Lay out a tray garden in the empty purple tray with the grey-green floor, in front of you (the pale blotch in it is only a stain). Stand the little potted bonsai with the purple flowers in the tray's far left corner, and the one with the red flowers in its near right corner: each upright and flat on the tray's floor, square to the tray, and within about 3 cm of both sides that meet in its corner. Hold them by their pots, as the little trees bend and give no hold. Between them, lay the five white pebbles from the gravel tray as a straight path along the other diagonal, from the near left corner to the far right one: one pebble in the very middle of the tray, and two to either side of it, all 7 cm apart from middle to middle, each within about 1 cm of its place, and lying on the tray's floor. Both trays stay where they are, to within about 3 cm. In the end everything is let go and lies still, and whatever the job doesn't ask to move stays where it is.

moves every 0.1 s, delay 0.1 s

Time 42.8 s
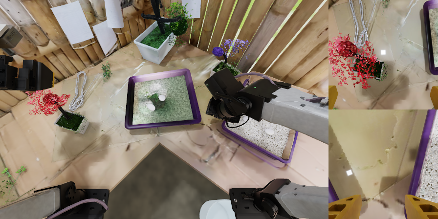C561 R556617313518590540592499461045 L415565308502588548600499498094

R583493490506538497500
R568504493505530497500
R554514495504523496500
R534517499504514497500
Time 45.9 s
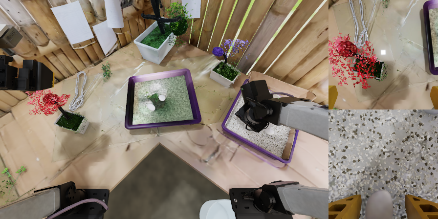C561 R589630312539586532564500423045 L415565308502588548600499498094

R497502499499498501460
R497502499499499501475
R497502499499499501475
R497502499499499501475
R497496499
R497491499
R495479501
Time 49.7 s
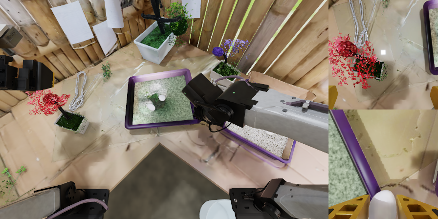C561 R535613311513588547595503468026 L415565308502588548600499498094

R427509503500476496490
R426510502499475496490
R425511501499474496490
R424512501498474496490
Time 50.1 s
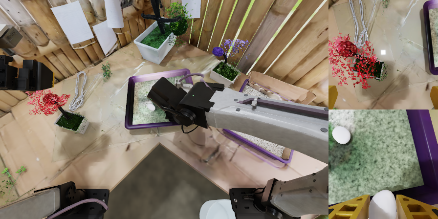C561 R509613312501586550600503493026 L415565308502588548600499498094

R424513500498473496490
R425515500498473495490
R438522500498476495490
R449529501498478494490
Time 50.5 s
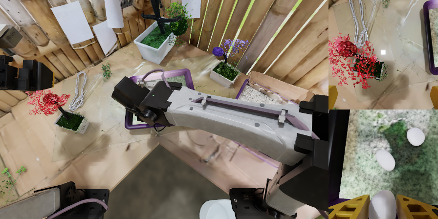C561 R485612313488586550599504516026 L415565308502588548600499498094

R470537503498485494490
R482540505498491495490
R494538502498495495490
R497533501498497496490
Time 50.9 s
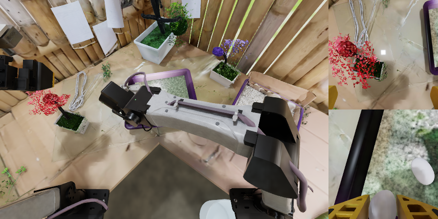C561 R472619314482586548595502532026 L415565308502588548600499498094

R500530500498498497490
R503533499497498496490
R506534497496498494490
R509535496496498493490
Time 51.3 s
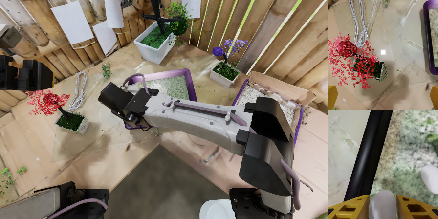C561 R469620316479585549594505533026 L415565308502588548600499498094

R510534496496499493490
R510531496496499493490
R510530496496499493490
R510530496496499493490
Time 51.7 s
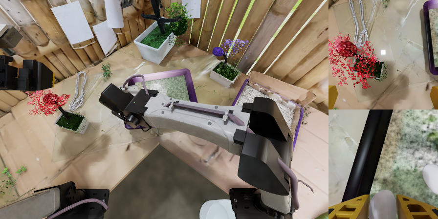C561 R469622315479585548594504534026 L415565308502588548600499498094

R508526497497499494490
R505516498498499497490
R502504500
hold
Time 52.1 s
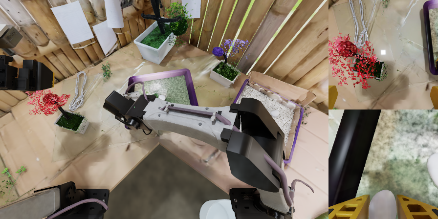C561 R472629314484588545594499535026 L415565308502588548600499498094

R500498500
R500498500
R500498500
hold
R500498499
R500498499
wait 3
R500498500500500500516
R500498500500500500516
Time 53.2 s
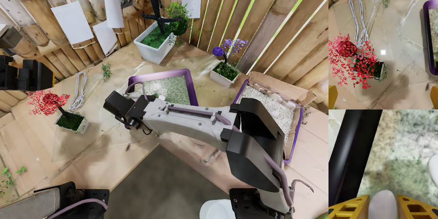C561 R471629314483587546594500535027 L415565308502588548600499498094

R500498500500500500514
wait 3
R500494500
R500490500500502500500
R500485501
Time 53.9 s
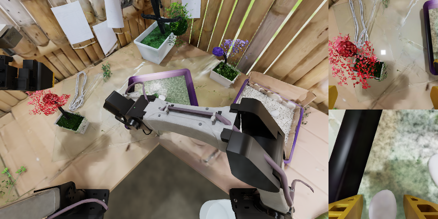C561 R472629314484588545594499535041 L415565308502588548600499498094

R497481503501504502500
R495470504502506503500
R492460506503508504500
R501453506505512506507
